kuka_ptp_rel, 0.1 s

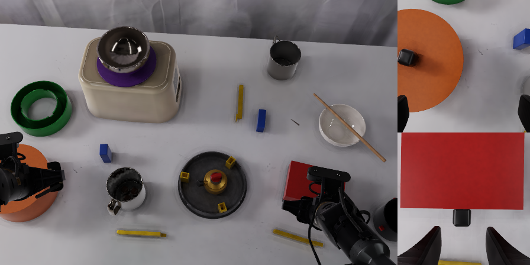R joints 13 82 -38 -16 34 43, 267 -236 75, 34 -6 -94, -18 -98 0, 41. L joints 14 67 -49 -4 53 4, 261 361 186, 39 9 -92, 24 -97 1, 99. Camera 5 6 981, 43 3 -90, 7 -100 0

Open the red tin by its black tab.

R: PTP_REL {A1 -0.14, A2 2.48, A3 0.47, A4 -1.47, A5 -2.76, A6 1.96}
R: GRIP(36.4)
L: GRIP(99.7)
